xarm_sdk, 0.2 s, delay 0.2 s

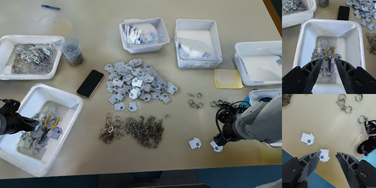R 243 -316 57, 9 8 -99, 58 -82 -2, 48. L 320 425 124, 35 -13 -93, -33 -94 0, 33. Camera 95 17 799, 43 -2 -90, -5 -100 0
right.set_servo_cartesian([242.5, -316.0, 57.4, -179.1, -6.9, 35.3])
right.set_gripper_position(513)
left.set_servo_cartesian([319.7, 425.1, 124.4, 179.8, -21.8, -19.4])
left.set_gripper_position(358)

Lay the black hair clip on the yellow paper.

right.set_servo_cartesian([250.9, -322.8, 66.2, -180.1, -7.3, 35.2])
right.set_gripper_position(532)
left.set_servo_cartesian([319.8, 425.1, 124.5, 179.9, -21.9, -19.4])
left.set_gripper_position(369)
